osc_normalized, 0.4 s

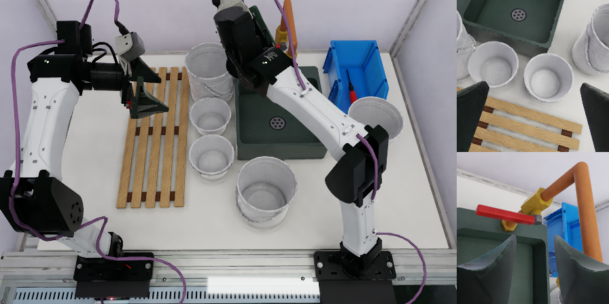R 477 -66 347, 95 -17 -26, 0 -85 53, 36. L 327 163 318, 23 -91 -34, -96 -28 9, 87. Camera -171 1 943, 48 1 -88, 0 -100 -1

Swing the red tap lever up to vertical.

[0.047, 0.044, -0.269, -0.024, -0.007, -0.022, 0.17, 0.000, 0.000, 0.000, 0.000, 0.000, 0.000, -1.00]
